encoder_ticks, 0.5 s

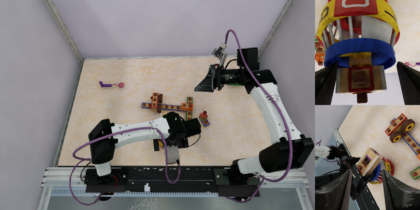R joints 9 81 85 -46 -57 5, 299 -119 315, 27 89 -37, 61 -45 -65, 49. L joints -72 104 86 -74 -15 101, 180 12 126, 23 10 -97, -13 99 7, 94. Camera -157 25 959, 50 4 -87, 1 -100 -4
2145,2974,3014,1520,1402,2103,49,1228,3228,3025,1211,1878,3197,94

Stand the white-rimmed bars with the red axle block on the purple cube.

2171,2922,2889,1614,1556,2090,63,1182,3206,3152,1106,1921,3057,95
